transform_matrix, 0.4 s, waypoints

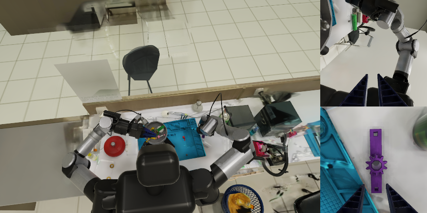R 389 -387 32, 24 -9 -97, -36 -93 0, 38. L 307 -21 335, -24 -94 -24, 13 -27 95, 19. Camera -83 -35 1323, 50 -3 -86, -11 -99 -2
right matrix: 0.902 -0.359 0.238 0.389 -0.347 -0.933 -0.092 -0.387 0.255 0.000 -0.967 0.032; gripper: 0.038
left matrix: 0.963 0.132 -0.236 0.307 -0.193 -0.275 -0.942 -0.021 -0.189 0.952 -0.239 0.335; gripper: 0.019

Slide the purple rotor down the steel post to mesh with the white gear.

right matrix: 0.903 -0.360 0.236 0.391 -0.348 -0.933 -0.094 -0.390 0.254 0.003 -0.967 0.013
left matrix: 0.963 0.132 -0.236 0.307 -0.194 -0.274 -0.942 -0.021 -0.189 0.953 -0.238 0.335; gripper: 0.018
